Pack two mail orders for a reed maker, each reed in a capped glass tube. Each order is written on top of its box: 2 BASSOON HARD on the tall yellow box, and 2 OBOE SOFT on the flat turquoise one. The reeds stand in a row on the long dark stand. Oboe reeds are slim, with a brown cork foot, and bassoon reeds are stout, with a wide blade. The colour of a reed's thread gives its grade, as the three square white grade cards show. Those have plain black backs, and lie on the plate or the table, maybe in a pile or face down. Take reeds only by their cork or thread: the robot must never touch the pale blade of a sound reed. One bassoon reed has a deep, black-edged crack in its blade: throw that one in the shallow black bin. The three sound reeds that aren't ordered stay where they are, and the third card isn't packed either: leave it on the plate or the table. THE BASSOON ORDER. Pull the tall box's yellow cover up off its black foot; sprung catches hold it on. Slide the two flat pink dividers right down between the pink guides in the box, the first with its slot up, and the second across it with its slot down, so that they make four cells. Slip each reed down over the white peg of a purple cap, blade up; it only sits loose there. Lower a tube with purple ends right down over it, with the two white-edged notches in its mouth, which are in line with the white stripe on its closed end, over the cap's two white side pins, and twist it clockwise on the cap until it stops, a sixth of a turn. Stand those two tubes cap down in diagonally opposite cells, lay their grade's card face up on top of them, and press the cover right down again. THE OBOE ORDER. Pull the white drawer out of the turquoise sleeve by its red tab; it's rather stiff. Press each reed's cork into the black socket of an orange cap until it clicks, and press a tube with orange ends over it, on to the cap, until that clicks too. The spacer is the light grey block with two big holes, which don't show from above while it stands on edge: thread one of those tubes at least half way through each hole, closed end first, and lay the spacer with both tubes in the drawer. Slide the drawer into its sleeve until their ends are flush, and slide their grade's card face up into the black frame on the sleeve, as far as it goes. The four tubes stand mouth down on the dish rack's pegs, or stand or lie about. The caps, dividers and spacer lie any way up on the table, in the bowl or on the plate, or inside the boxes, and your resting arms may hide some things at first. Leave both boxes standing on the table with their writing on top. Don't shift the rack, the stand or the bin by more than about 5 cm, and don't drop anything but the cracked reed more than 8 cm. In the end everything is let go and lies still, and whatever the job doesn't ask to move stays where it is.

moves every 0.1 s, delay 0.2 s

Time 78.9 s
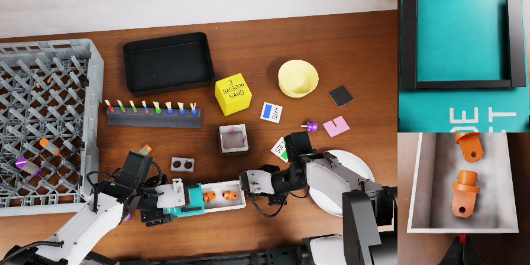C569 R527724295433574490487501599004 L478723289550586506514499401075

R501499503
R501499503
R501499502
R501499502
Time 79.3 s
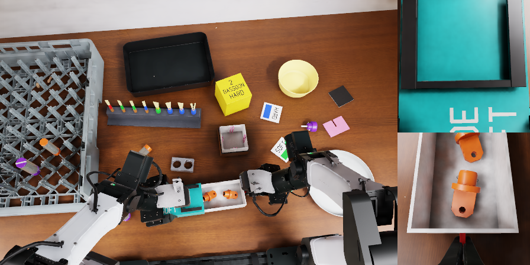C569 R527724295433574491486499599004 L478723289550586506514499401075

R501499502
R501499502
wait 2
R500499501500500500514 L501500500500500500518
R500499501500500500512 L501500500500500500518
R499499501500500500508 L501500500500500500515
R497499498
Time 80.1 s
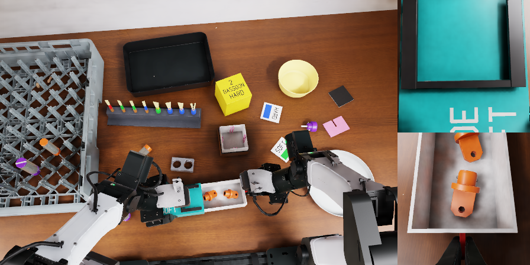C569 R528724296435575492486499599015 L478723289550587506515499401091

R497498498
R497498498
R500494499500500502500 L496486504502500499500
R504489501 L491472507504500498500
R504489503502500502500 L492470510505501497500
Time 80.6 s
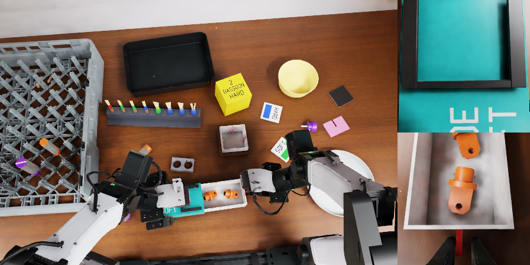C569 R528724295435575491486500599015 L478723288550587506515498401091

R505491504503499502500 L490469508506502497500
R506493501500499502500 L486469500502503498500
R504495501 L487467500503502499500
R501497503 L491468504505501500500
